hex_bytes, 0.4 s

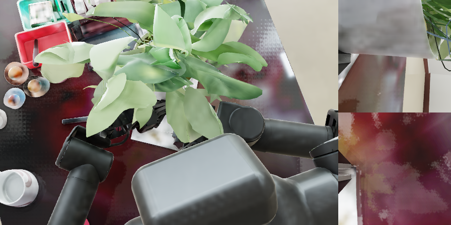R 42 1124 148, -14 99 -6, -96 -12 25, 10. L 13 1109 259, 82 39 41, 45 -1 -89, 0. Camera 1153, 0 98 21, 100 0 0

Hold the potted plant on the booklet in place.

8BD79A80880980C802FFF8007F9800800800800FFF
